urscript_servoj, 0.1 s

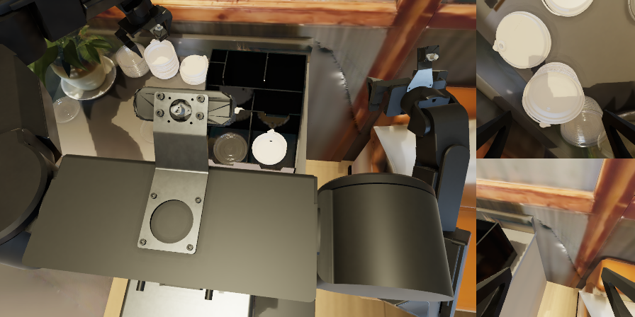R joints 3 29 -20 -120 -43 13 59, 509 -332 216, 87 23 -43, 25 -97 0, 99. L joints 84 -32 -98 61 -30 -72 33, 663 271 128, 1 -8 -100, -78 63 -6, 99. Torso joints 47. Base. Camera 56 -84 773, 39 11 -92, 12 -99 -7
servoj([0.0589, 0.5127, -0.3509, -2.0869, -0.7487, 0.2343, 1.0213]) # right
rq_move(2) # right
servoj([1.4618, -0.5517, -1.7097, 1.0637, -0.5203, -1.2517, 0.5755]) # left
rq_move(1) # left
set_torso([0.047])
set_base([0.000, 0.000, 0.0000])

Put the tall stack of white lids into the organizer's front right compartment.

servoj([1.4763, -0.5303, -1.7715, 1.0449, -0.5635, -1.2096, 0.6326]) # left
set_base([0.000, 0.000, 0.0001])
